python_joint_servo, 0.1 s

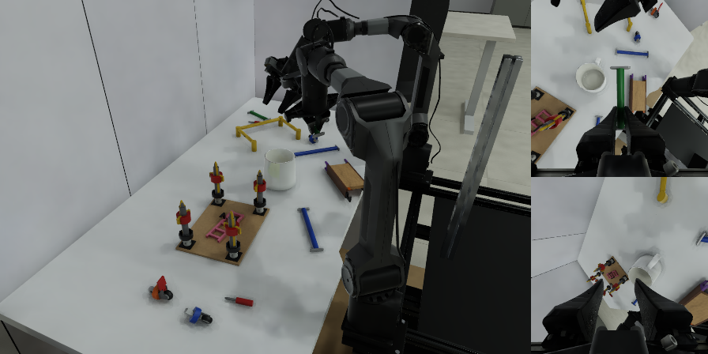R joints 17 94 -81 32 57 44, 365 -109 208, 29 55 -78, -56 -56 -61, 49. L joints -52 96 -90 -10 68 -2, 224 -28 205, 7 -40 -91, -74 -64 22, 11. Camera -31 842 643, 34 -77 -55, -91 -41 0
right.servo_j([0.294, 1.638, -1.411, 0.561, 1.000, 0.771])
right.gripper.move(0.049)
left.servo_j([-0.907, 1.667, -1.579, -0.178, 1.182, -0.038])
left.gripper.move(0.011)

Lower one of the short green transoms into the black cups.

right.gripper.move(0.050)
left.servo_j([-0.826, 1.610, -1.549, -0.307, 1.160, -0.109])
left.gripper.move(0.000)
